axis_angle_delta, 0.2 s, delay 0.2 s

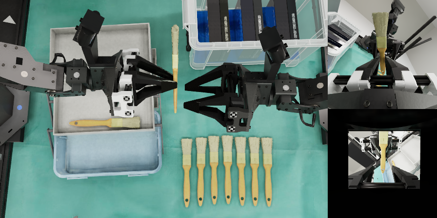R -22 -34 259, 3 100 -7, 75 -7 -65, 47. L -1 3 278, 1 -100 -1, -76 -1 65, 12. Camera -150 0 799, 18 3 -98, 1 -100 -2

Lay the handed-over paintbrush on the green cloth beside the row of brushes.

right position: -0.1 0.3 -0.4; rotation: -0.52 -0.52 0.68 0.5; gripper: 4.8
left position: 0.0 0.0 0.0; gripper: 0.0
